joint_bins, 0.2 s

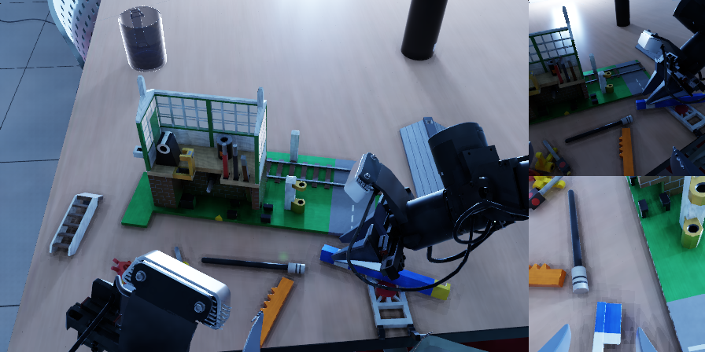R joints 12 108 60 -11 -47 -35, 364 -97 37, 15 78 -61, 89 -37 -26, 40. L joints -76 57 26 13 -48 -4, 196 63 186, 87 -42 -25, -46 -88 -14, 87. Camera -55 22 601, 70 -2 -72, -3 -100 0

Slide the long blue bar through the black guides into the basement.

131 132 127 136 129 132 115 128 128 128 128 128 128 255
